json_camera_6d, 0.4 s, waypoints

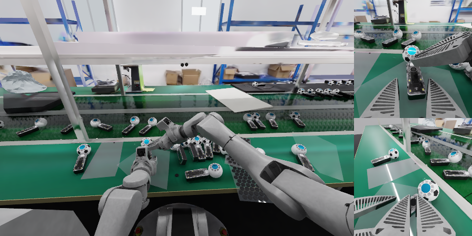R -148 154 759, -73 39 56, 38 -44 81, 13. L -155 211 737, -12 2 99, 99 -6 12, 72. Base. Camera 573, 0 -87 -49
{"right": {"position": [-0.148, 0.154, 0.759], "rotation": [-0.561, -0.809, -0.177, 0.383, -0.443, 0.810], "gripper": 0.013}, "left": {"position": [-0.155, 0.211, 0.737], "rotation": [-0.058, -0.998, 0.015, 0.991, -0.056, 0.120], "gripper": 0.072}, "base": [0.000, 0.000, 0.000]}

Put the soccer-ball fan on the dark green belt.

{"right": {"position": [-0.156, 0.160, 0.764], "rotation": [-0.560, -0.809, -0.177, 0.383, -0.442, 0.811], "gripper": 0.008}, "left": {"position": [-0.153, 0.211, 0.742], "rotation": [-0.063, -0.998, 0.016, 0.991, -0.061, 0.116], "gripper": 0.034}, "base": [-0.001, 0.001, 0.001]}
